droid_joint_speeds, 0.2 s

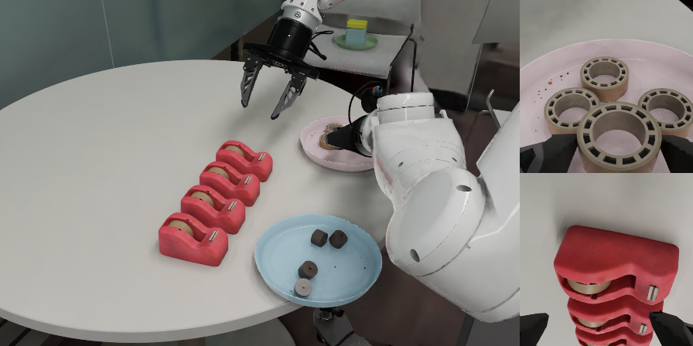R joints -14 -32 -11 -88 -145 -2 -39, 472 -127 101, 23 63 -74, -96 4 -26, 48. L joints 60 -60 -6 -107 -43 22 18, 301 -165 47, 40 -74 -54, -88 -47 -1, 39. Camera 192 712 562, 26 -78 -57, -95 -32 0

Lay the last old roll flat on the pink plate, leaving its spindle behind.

[0.00, 0.00, 0.00, 0.00, 0.00, 0.00, 0.00, 0.35, 0.08, -0.13, 0.02, 0.15, 0.03, -0.09, 0.09, 1.00]
